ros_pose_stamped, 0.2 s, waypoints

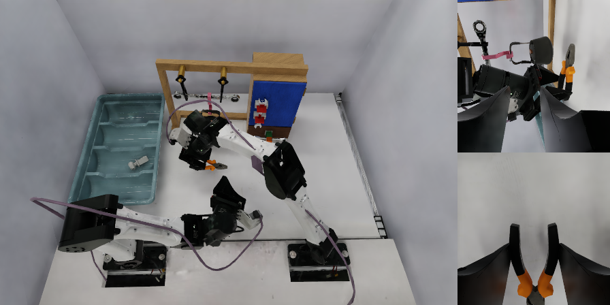R 334 109 78, 7 49 -87, 98 -20 -3, 56. L 190 6 186, 90 -38 -20, -20 5 -98, 37. Camera -167 10 942, 53 -2 -85, -2 -100 1
right_pose: {position: {x: 0.3339, y: 0.1089, z: 0.0781}, orientation: {x: -0.752, y: -0.606, z: -0.190, w: 0.174}}
right_gripper: {position: 0.0558}
left_pose: {position: {x: 0.1900, y: 0.0060, z: 0.1858}, orientation: {x: -0.437, y: 0.640, z: -0.532, w: 0.342}}
left_gripper: {position: 0.0370}

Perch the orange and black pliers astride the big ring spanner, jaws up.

right_pose: {position: {x: 0.2994, y: 0.0798, z: 0.1380}, orientation: {x: -0.771, y: -0.579, z: -0.190, w: 0.186}}
right_gripper: {position: 0.0152}
left_pose: {position: {x: 0.1797, y: -0.0139, z: 0.1965}, orientation: {x: -0.406, y: 0.641, z: -0.532, w: 0.376}}
